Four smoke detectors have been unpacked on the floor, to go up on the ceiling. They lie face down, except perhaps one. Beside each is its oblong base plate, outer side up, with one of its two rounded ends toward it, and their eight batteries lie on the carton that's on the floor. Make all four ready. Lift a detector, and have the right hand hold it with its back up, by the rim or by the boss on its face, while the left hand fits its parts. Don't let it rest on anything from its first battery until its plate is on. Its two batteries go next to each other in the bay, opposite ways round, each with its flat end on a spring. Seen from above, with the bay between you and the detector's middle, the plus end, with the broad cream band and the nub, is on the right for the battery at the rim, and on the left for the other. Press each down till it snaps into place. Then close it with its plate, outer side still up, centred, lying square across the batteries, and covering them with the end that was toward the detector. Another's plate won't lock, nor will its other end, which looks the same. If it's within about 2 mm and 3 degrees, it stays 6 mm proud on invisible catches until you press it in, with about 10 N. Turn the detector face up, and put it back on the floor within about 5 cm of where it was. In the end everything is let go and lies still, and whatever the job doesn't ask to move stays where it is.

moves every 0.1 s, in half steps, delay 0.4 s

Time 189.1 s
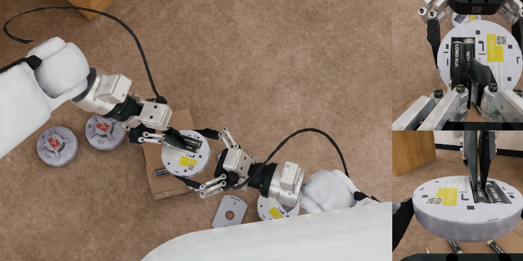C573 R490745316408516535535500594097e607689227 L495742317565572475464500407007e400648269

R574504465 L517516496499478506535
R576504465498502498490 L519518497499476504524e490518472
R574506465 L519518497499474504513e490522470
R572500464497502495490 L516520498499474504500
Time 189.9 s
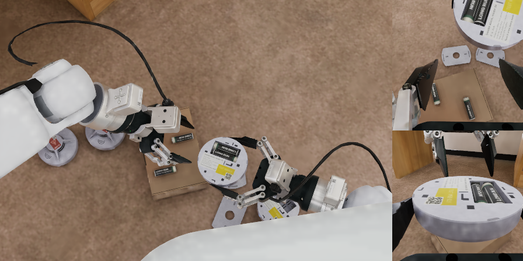C573 R510739310409515538539500592097e620679220 L499742317564577492492497400071e394648262

R567478472 L518518499498476502500
R565478471 L518518501496476501500
R563474473497502495490 L520518501496474501500
R561472473e527442470 L522518501496476501500
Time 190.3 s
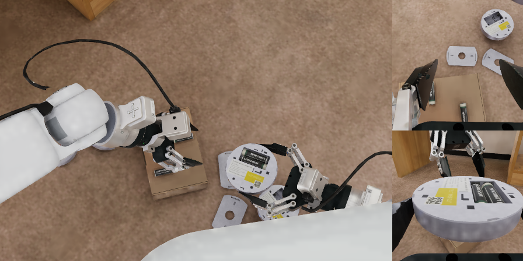C573 R523734305410515540541500591097e628669215 L503747317562578504511496401071e394652258

R561472471e519444464 L521520497496476501500
R564470475497502495490 L520520501496476501500
R562470475497504495490 L520520499494476501500
R537490479e502470472 L522522501492470501500
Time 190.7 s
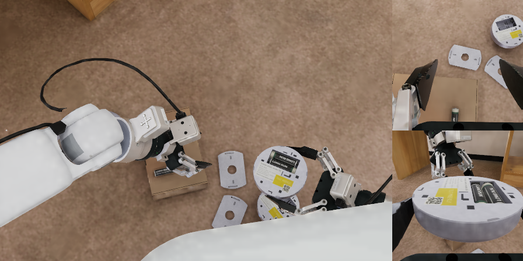C573 R535726302411515542543500591097e635657211 L506752317559580513529493405071e395657255

R514510486e486506472 L524528502490466502500e528534502
R507512495 L529530498487466504500e533532509
R507510495 L527532498485466506500
R505512495e485514482 L523534497485466506500
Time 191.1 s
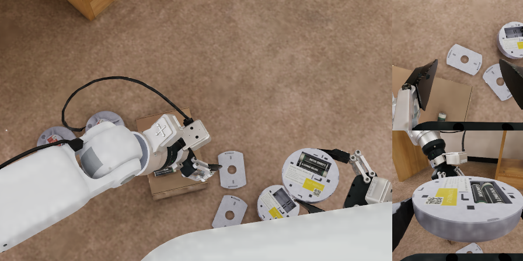C573 R546717298411516544544500590097e639647206 L510757317555581520547490412071e399664253

R505512493e480520475 L520534503485466508500e545536509
R506508501 L518534505485466508500e548528519
R506506501 L516534504484468510500
R502504498 L512536500484468512500
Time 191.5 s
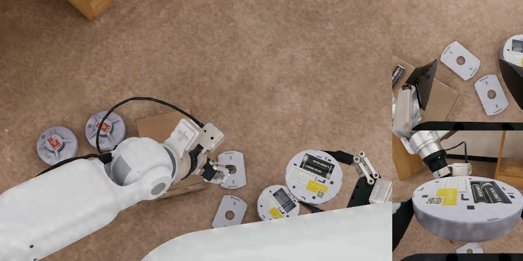C573 R546717297411516543544500590097e638648202 L515763317546585525568484429071e407672253

Re477522476 L512534504484466512500
Re472526474 L510536503484466512500e554516528
R501498504 L506536503484468512500e551506540
L499536506485470516500
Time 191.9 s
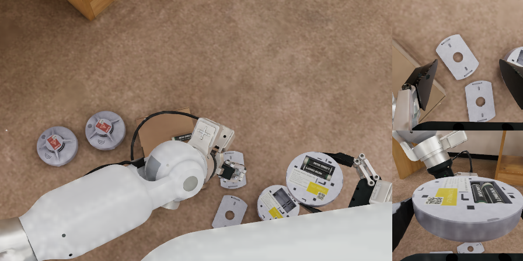C573 R547718297412517544544500590097e635649200 L519771317534591524585482450071e417680255

L499538504485468516500
Re478520483 L501538504488466514500e563508526
Re477522480 L495536505490468515500e554500530
R501498504 L491522507492482513500
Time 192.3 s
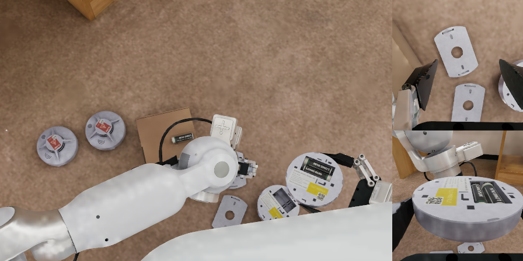C573 R547719297412517544544501590097e633652197 L521778317520596520595485474071e430685258

L493518503495488507500
L493518507497490506500
Re482516487 L495518503497492506500e516492516
Re478518485 L496516501497492506500e513490520
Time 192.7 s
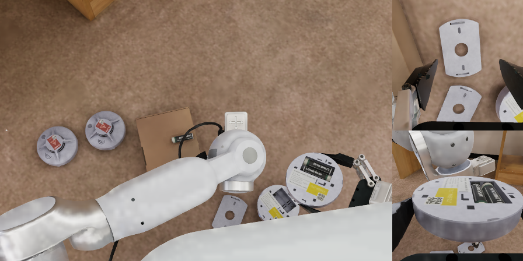C573 R547719297412517544544501590097e630654195 L522784317507599514600493496071e442687262

L493514505499492506500
L493514503499492504500
L496512501497494504500
L496508501
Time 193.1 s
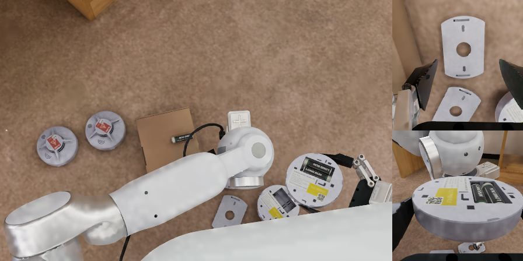C573 R547719297412518543544501590097e629655194 L522788317503599512600497503071e446687264

Re487512492 L497502504
Re489510494 L495500503
hold
hold
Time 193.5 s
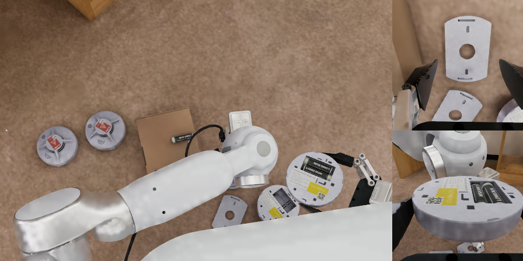C573 R547718297412517544544501590097e628655193 L522790317500599511600500507071e449687265

hold
hold
L499518504
L499536504
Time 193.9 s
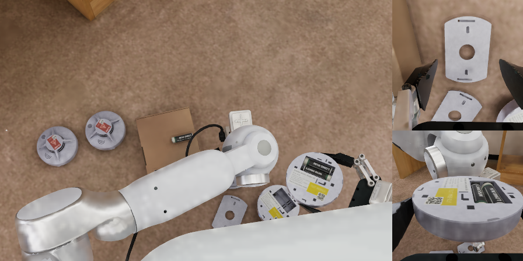C573 R547719297412517544544501590097e627657192 L522791317499599510600500507071e450687265

L500542502
L498540500
L498526500
L498516498
L502506498500500500460
L505502497500500500460
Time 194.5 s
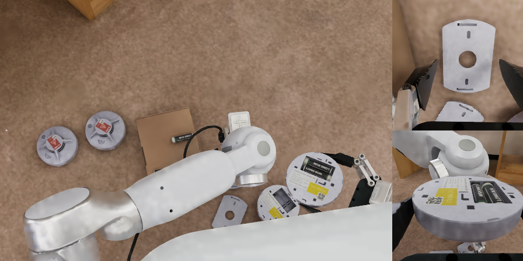C573 R547719297412517543544501590097e627657192 L522797318500599511600500508071e452688265

L503502496500500500460
L502502498500500500460
L502502498500500500460
L502502498500500500460
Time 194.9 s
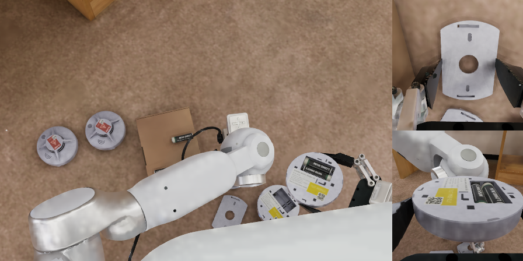C573 R547719297412517543544501590097e627657192 L521799319499599510600500508061e454688265

hold
hold
L500454498
L500406498
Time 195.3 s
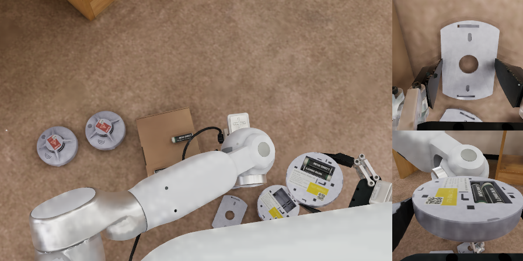C573 R547719297412517543544501590097e627657192 L521799319499599510600500508060e453688266

L509426507
L514472504
L501500496
L496502497
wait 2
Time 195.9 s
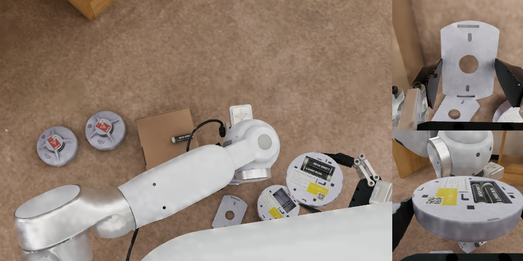C573 R547719297412517543544501590097e627657192 L522788319499599511600500508060e449687266

hold
hold
hold
hold
L495470505500506498490
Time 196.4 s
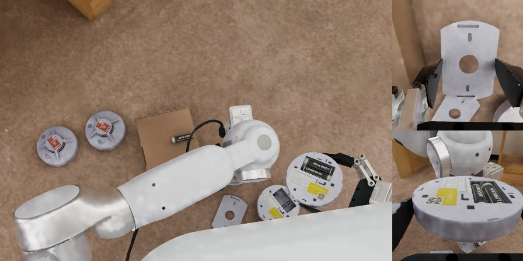C573 R547719297412517543544501590097e627657192 L522788318499599511600500508060e448686266

L492440511499510496490
L493424521501510496490
L500448516503506496490
R479518505500498500490e479530503 L493454521501508496490e468462538
R458534512e468552509 L477448529499510496490e456446548
R445538518502498502490 L469434548503512496490
R462524513 L484460524500508498490
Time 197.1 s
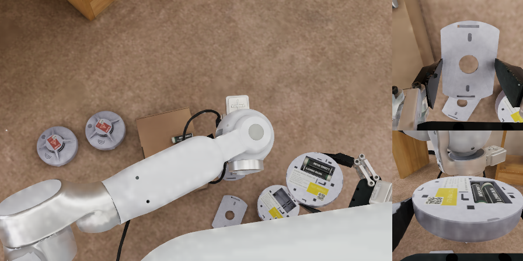C573 R547719297412517543544501590097e626658192 L520778320501600509600499502060e443683269

R464526513 L486460526503508496490e473454532
R456536514500498502490 L477450531501510496490e462438541
R445540516 L463440547502510498490
R464526513 L481460530500508498490
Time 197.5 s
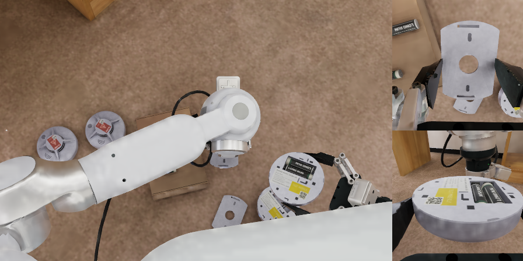C573 R540725299411518542543500591097e621665194 L515768325504600508600496495060e435675275

R460522512500498500490 L483458522501508496490e470448524
R451530517 L475446520501510494490e460432526
R440530519 L461436531503510496490
R460520512500498502490 L479460517500508498490
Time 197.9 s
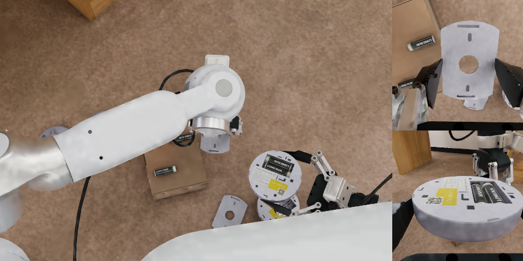C573 R531732301410517541541500591097e617673198 L510759330507599508599494488060e428665281

R457516514 L482460495500508498490e468448509
R446520520 L475448478501510496490e451434505
R432520522500496502490 L465438479503512496490
R455512516 L483462481503508496490
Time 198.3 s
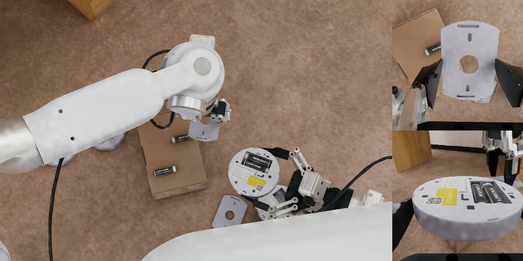C573 R522737304410518540540500591097e611679202 L505749334510599507598491482060e421655284

R459508518 L488470470501508496490e468454495
R447512518 L483466453501510496490e459442490
R436508521500498502490 L473462451503512496490
R453504517 L488474460501510496490
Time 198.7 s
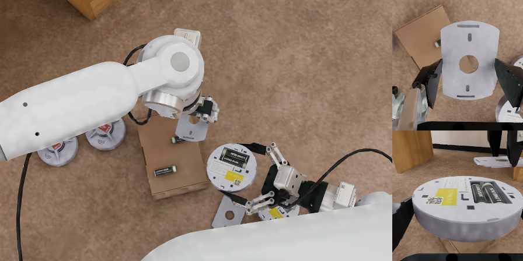C573 R512741308409517538539500592097e605685206 L499740331513599506596489475060e412645283

R463504517 L498500475500506498490e488472498
R466506513500498500490 L501518482500504498490e499472508
R466504509 L496522485502504500490
R472504510 L500516488
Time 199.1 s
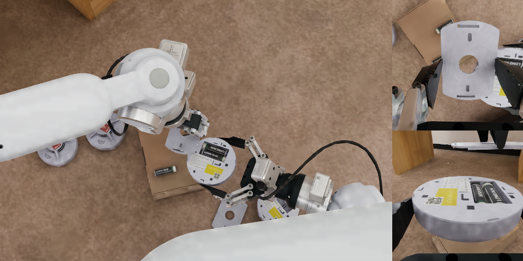C573 R502744311409517537538501593097e600690211 L495734322516599505594487469060e405637280

R477504507 L499512490500502498490e501480508
R481502505e501504518 L499512492e504470513
R485502506e505502519 L498508498
R486504502500496500490 L503508494500504500490
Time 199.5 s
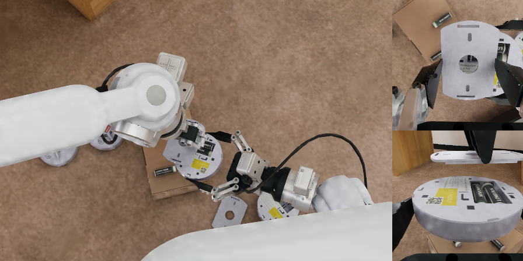C573 R496745314408517536537500593097e596692214 L495737318517598505593486466060e404633280

R485502504 L505508495
R487502506 L503510494e508474513
R490500502 L502506498e508472513
R496500499 L499498504
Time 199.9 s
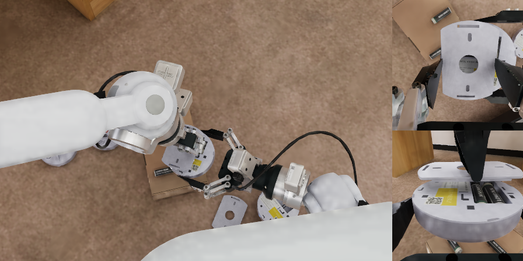C573 R493745315408517536537501593097e595693217 L494739316517598505593485465060e404630281

L501498504
L503498505
L503498505
L503498505
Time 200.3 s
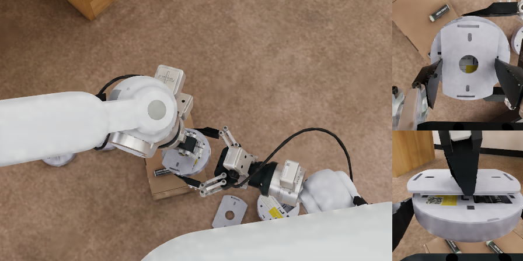C573 R491746316408517535536501593097e595694219 L494741315517598504592485464060e405628283

L502498502
hold
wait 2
L502502500498502498490
L502504500497502495490
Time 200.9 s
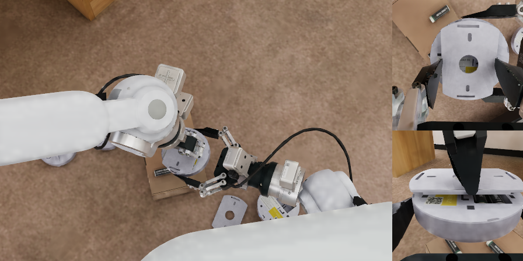C573 R491746316408517535536501593097e595694219 L494740315518598505592485464060e405628283

L498506502
L498506498e510474514
L499508494e514470516
L497512491
L498514490
L498516488
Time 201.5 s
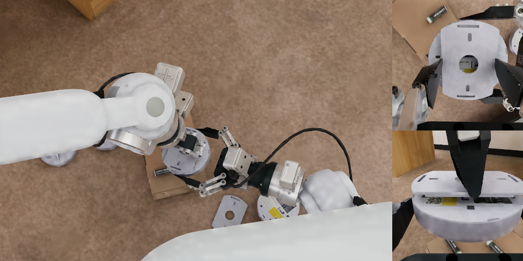C573 R491746316408517535536501593097e595694219 L495741315520598503592483464060e405627283

R498496502 L498520486e512488512
R498496502 L498518488e516484515
R498494502 L496510489
R497494504 L496508489
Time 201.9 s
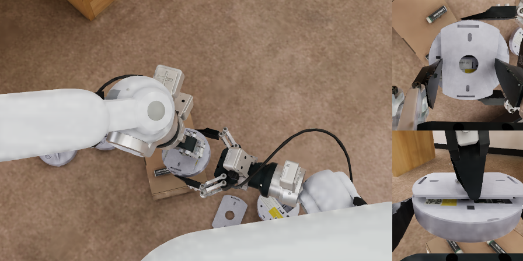C573 R491746316408518535536501593097e595694218 L495742315520598504592483464060e406624285

R497494504 L496508489
R498494502 L496508489
R498494502 L496508489
R498494502 L498508490
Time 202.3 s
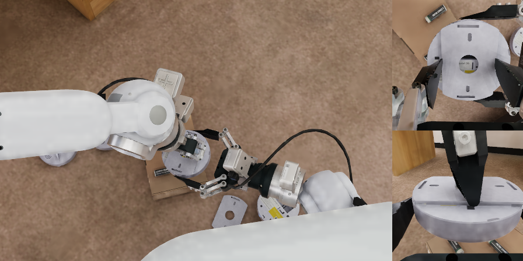C573 R491747316408518535536501593097e595694218 L495743315520598504592483464060e408622286

R500494502 L498508490
R500494502 L496508489
R498496502 L496498497
R498496502 L499488506
L499492504
R502504500 Le505490505
R503508496 Le505492505
R503508496
R503508496
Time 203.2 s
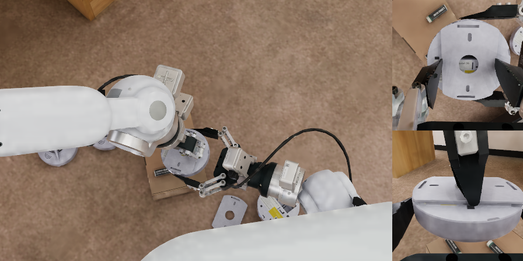C573 R490746316408517535536501593097e594694218 L495742315519598503592483464060e408621286

R503508496
R501508496
R501506496
R500506498
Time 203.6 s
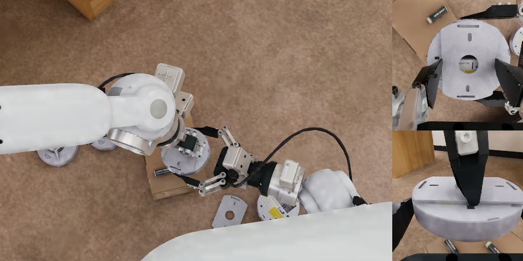C573 R490745316408516535536500593097e594694219 L495742316519598503592483463060e409619287

R500504498
R500504498
hold
hold
L500498500
hold
hold
Le505488505
Le505488505
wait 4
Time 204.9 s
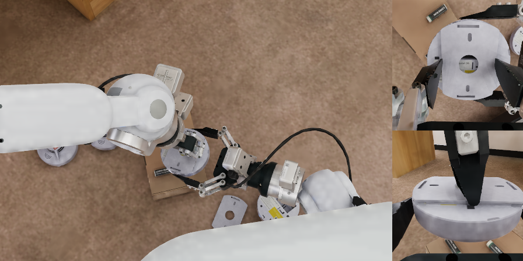C573 R490746316408517535536500593097e594694219 L495742315520598503592483464060e409619287

L502498500500500500519
L502498500500500500519
L502498500500500500517
R500496502 L498500500500500500506
R500496502
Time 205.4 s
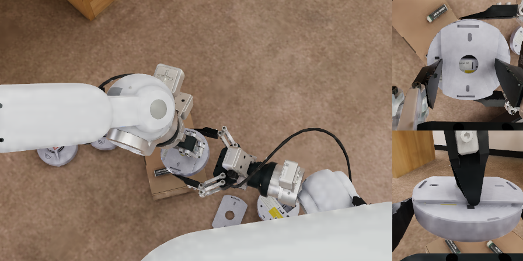C573 R490745316408517535536501593097e594694219 L495742315519598503592483464061e409618288

R500496502
R500496502
L498472502
L498442502
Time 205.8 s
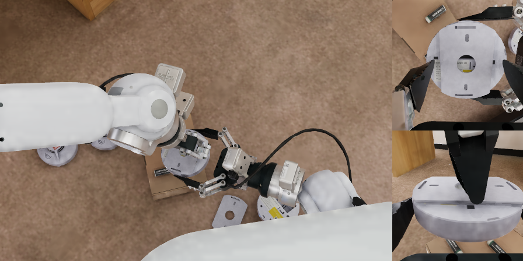C573 R490746316408517535536501593097e594694218 L495741315520598503591483463078e409617287

L500432500515498496488
L499438494528494490488
L493454465530494488491
Re513496508 L487464450530496488500
R500500500459508516490e508498503 L486480433528496488500
R498500498419514530490 L484490431528494488500
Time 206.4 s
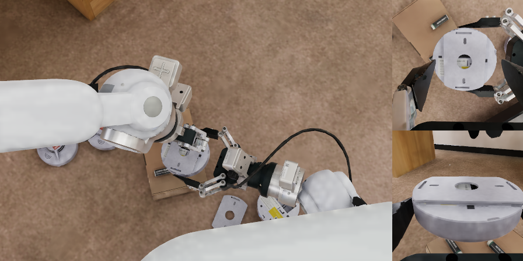C573 R490746316408517535536501593097e595694219 L495731317521597511592484464072e405613284

R500502498406518536490 L483500427528496488500
R500504498406520536490 L482502431528496486500
R500506498406518536490 L480512430526494486500e463556426
R500504498404518536490e482504487 L479520434526494488500e472562431
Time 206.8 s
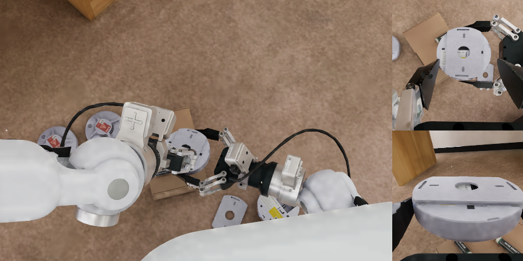C573 R491745316408517535538523589097e595694219 L491724310528589536592485465067e393615271

R502506500404520536490e480502487 L486540459526494488500
R499506494406516535490 L492554485528492488500
R497502493414516534490 L495556509526494490500
R498504490427510528490 L502550514521496493500
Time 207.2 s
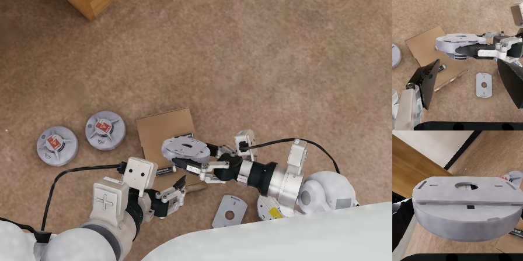C573 R490745316408517535534579552097e590695216 L488723300534576555592485464067e385623258

R496506487438506521490e563484536 L503536523519496495500e513562480
R494506487464500511490e546488531 L502522510509498497500e499538467
R494504487474500508490 L496514514509498497500
R497504491470502512490 L504508517511498496500
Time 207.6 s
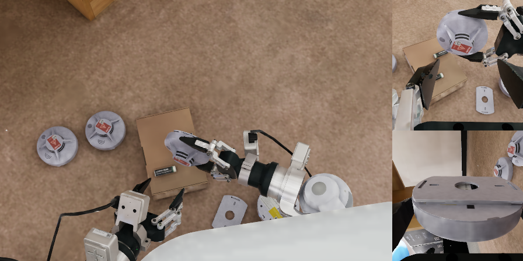C573 R491745318409516538508597479097e591694216 L487731297538557573592482465067e386639254

R497502493470504512490e524492518 L504514515510498498500
R499504496474504508490e535488525 L504510513509498497500e502530472
R498506488477500507490 L502512512509498497500e497528463
R495502491476502509490 L498510514509498497500
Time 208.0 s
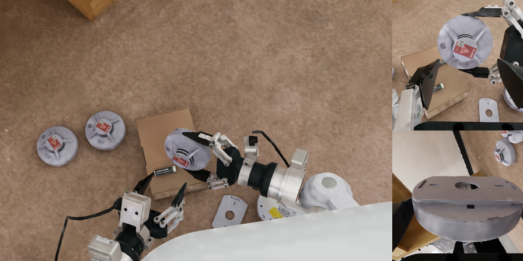C573 R491746317408517536497587451097e599692221 L488735300539549578592482465067e388647251

R497502493476502509490e525490524 L502510514509498497500
R497502493485500506490e534486531 L505506509
R497504491 L500504502e496510475
R497504493 Le494504475
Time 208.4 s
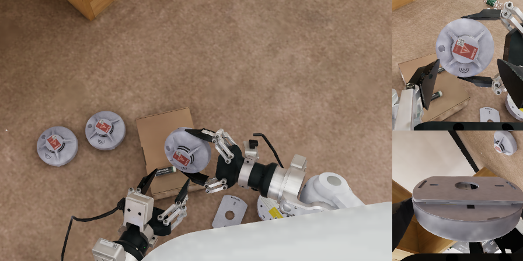C573 R491746317409518537489576436097e603691223 L489737302539543581592482465067e389653247

R499504494 L494502499
R501504496
R501502496
hold
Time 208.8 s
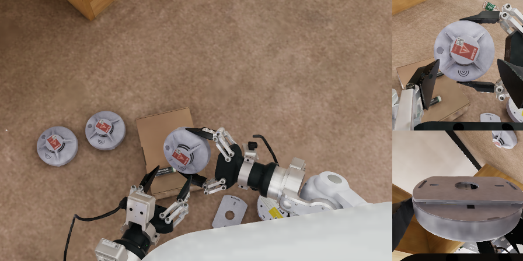C573 R491745317408517536486570430097e606690227 L490738304540540583592482465067e390655246

hold
hold
hold
L506508515
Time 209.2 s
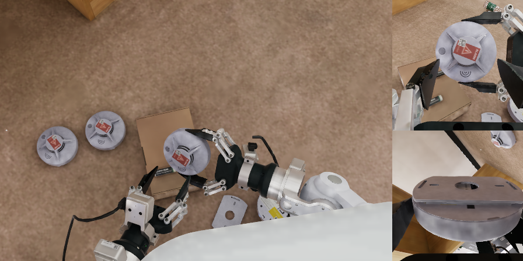C573 R491746316408518536486570430097e606690227 L490738304539540583592482465067e390656245

L512514526498500500500
L516512529
L510506516e501512482
L506506511e498512473
L502508512498500500500
L504506517
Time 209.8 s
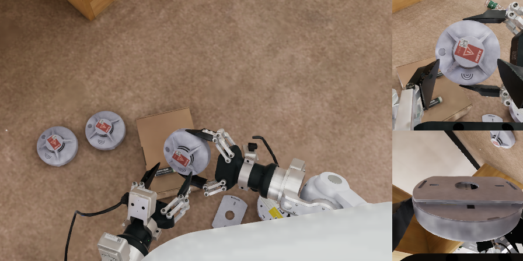C573 R491746316408518536486570430097e606690227 L491740307539541583592482465067e391657246

L508504515
L510504514e504514484
L510504514e503516480
L502504510
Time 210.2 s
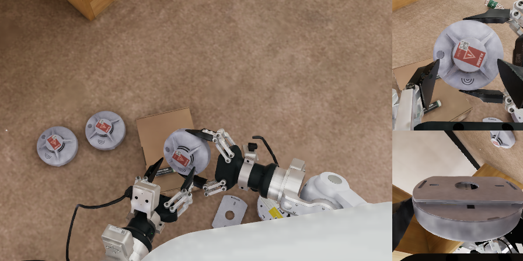C573 R491746316408518536486570430097e606690227 L492741309540541582592482465067e391659244

L501502506500498502460
L504502501498500500460
L506498499500500498460
L500500502500500500460
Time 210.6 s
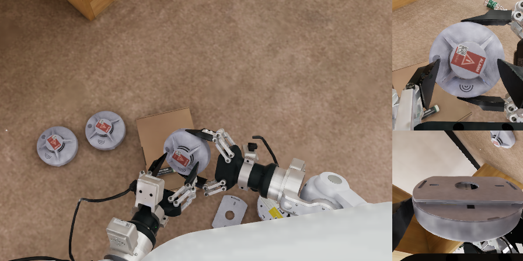C573 R491746316408518536486570430097e606690227 L494742312540541582592482465067e392661242

L500500502500500500460
L500500502500500500460
hold
hold
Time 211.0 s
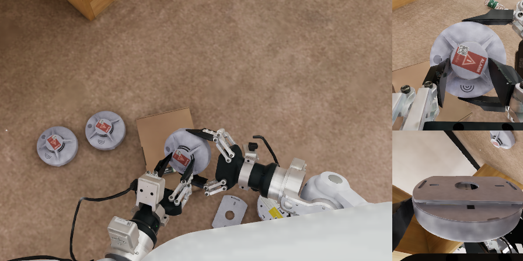C573 R491746316408518536486570430097e607689227 L494743312540541582592482465046e392661242

hold
hold
R498500498500500500514
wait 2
R504504503
R506506503
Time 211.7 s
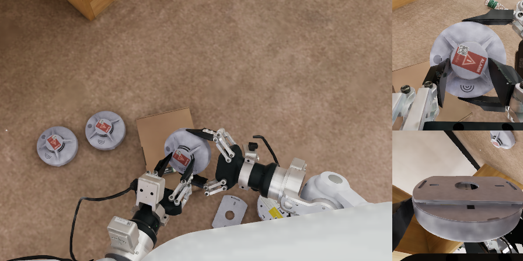C573 R491746317408518536486570430097e606689227 L494743312540541582592482465046e392661243

R506506503
R504504503
R532498491
R558492480
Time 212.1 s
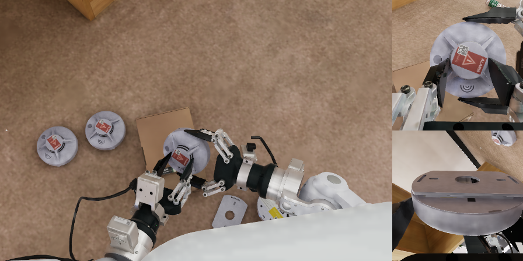C573 R490745316408517535486570430098e606690227 L493743312539542582592482465046e392661243

R549496483
R545494480e553464510
R554488474e565454512 Le499506482
R546498477 Le497508477
R516500486 L512500526494506511490
R499498494 L531500551487512522490
